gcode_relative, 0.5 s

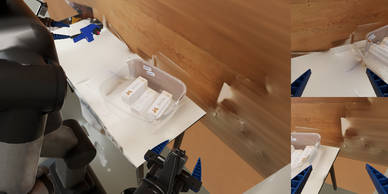R 256 -414 261, 89 33 -31, 33 -94 -3, 98. L 252 395 263, 88 -36 -31, -37 -93 3, 99. Camera 28 -535 806, 39 50 -77, 79 -61 0

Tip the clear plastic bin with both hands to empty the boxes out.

T1 G91 G1 X78.2 Y65.5 Z-11.1 A-2.6 B18.0 C0.6 S85.4
T2 G91 G1 X48.3 Y-94.9 Z-10.5 A-0.6 B17.9 C5.1 S85.7
